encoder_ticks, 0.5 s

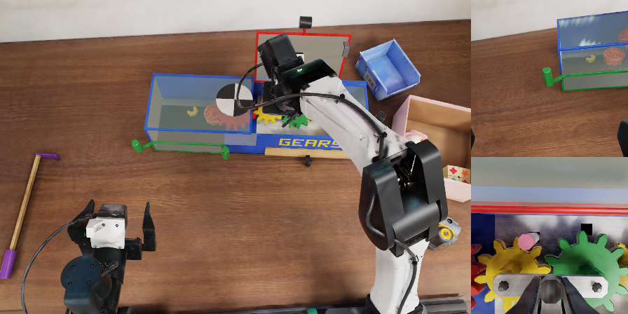R joints 22 119 97 -47 11 25, 461 -97 115, 40 -4 -92, -9 -100 0, 15. L joints 0 1 8 -23 2 8, 225 241 170, 96 -3 -29, -7 -99 -13, 99. Camera 28 23 885, 37 -1 -93, -5 -100 -1
2301,3401,3153,1514,2176,2335,15,2043,2058,2136,1781,2065,2137,99

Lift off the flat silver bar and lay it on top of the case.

2303,3376,3261,1401,2176,2336,0,2043,2058,2136,1781,2065,2137,99
